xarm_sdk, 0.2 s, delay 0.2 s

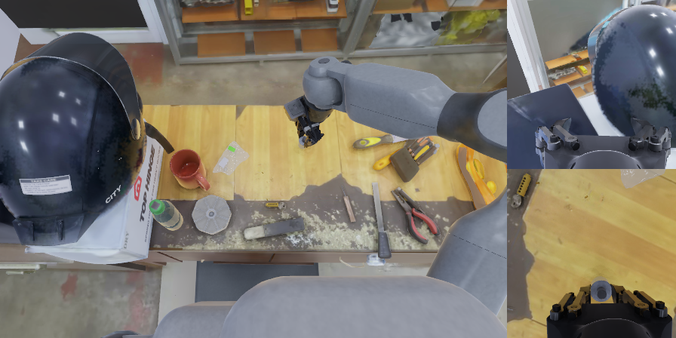R 512 -134 51, 0 0 -100, 90 43 0, 31. L 301 570 370, 72 -40 -57, -48 -88 0, 89. Camera 112 17 926, 34 0 -94, -1 -100 0
right.set_servo_cartesian([512.3, -134.3, 51.3, 179.8, 0.1, 115.6])
right.set_gripper_position(293)
left.set_servo_cartesian([301.1, 570.0, 370.5, -179.9, -55.3, -29.0])
left.set_gripper_position(850)

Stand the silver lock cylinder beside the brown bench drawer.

right.set_servo_cartesian([537.7, -121.1, 42.4, 179.8, 0.0, 104.2])
right.set_gripper_position(145)
